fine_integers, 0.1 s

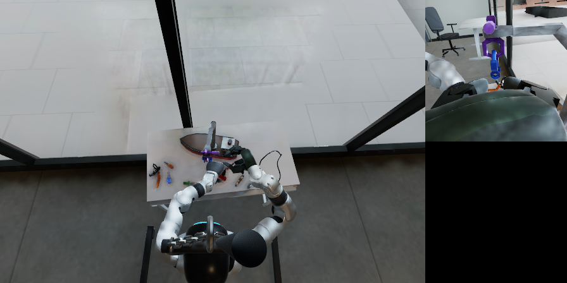R 312 -74 310, 10 98 -19, 99 -11 -7, 20, tips -29 72 131, -24 94 129, -57 44 58. L 323 -72 20, -27 -38 -88, 88 -47 -6, 25, tips 23 61 121, 23 89 125, 50 34 46. Camera 26 -8 1100, 42 -2 -91, -2 -100 1
31228,-7382,30997,-14654,-12280,-11290,2018,-2855,7183,13085,-2393,9356,12863,-5719,4386,5770,32262,-7165,2045,24571,14928,-6511,2531,2316,6063,12140,2257,8894,12502,4966,3424,4626

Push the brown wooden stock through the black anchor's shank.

31236,-7393,30988,-14667,-12285,-11292,2627,-2854,7189,13084,-2365,9272,12834,-5719,4386,5769,32327,-7282,2229,24567,14932,-6513,3254,2311,6085,12136,2245,8855,12490,4966,3424,4626
